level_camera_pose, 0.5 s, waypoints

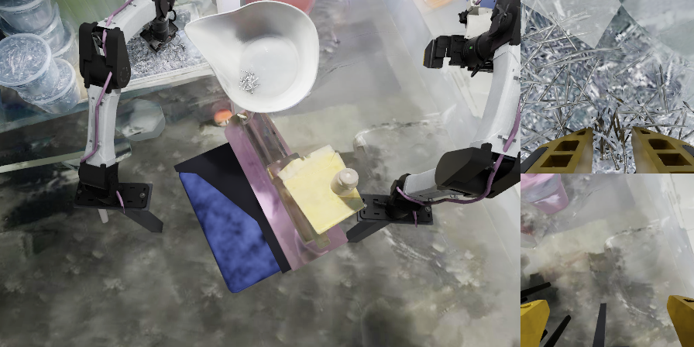R 453 665 520, 3 89 45, 100 0 -6, 94. L -320 941 793, -24 94 24, 65 -3 76, 29. Camera 969, 1 94 34, 100 -1 0
R613666380503589545600500494094 L420735448476594524565497576029

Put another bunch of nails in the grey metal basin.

L420732446475594521565500576000
